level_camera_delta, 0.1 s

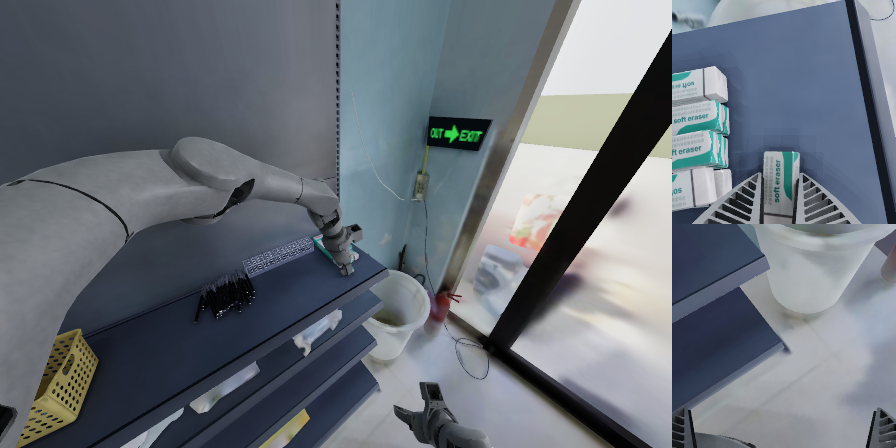R 255 860 272, 1 87 49, 100 -1 1, 119. L 42 570 615, 22 93 30, 49 16 -86, 22. Base. Camera 593, 0 50 86, 100 0 0

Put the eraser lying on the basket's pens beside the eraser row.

R500500500500500500500 L500500500500500500497 B500500500
